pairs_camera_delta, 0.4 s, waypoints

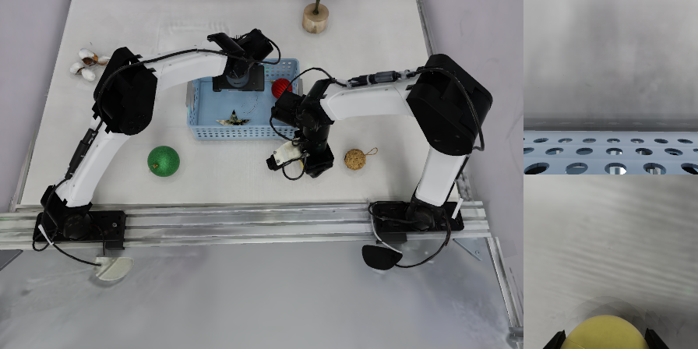R 125 -26 926, 4 48 88, -28 -84 47, 56. L -62 -257 1026, -2 -6 100, 100 -1 2, 89. Camera 876, 0 -38 -93

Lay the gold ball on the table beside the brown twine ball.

R: grip=+15 | L: position x=+1 y=+0 z=+2 rotation rx=-0.5 ry=+0.1 rz=+0.2 grip=-14
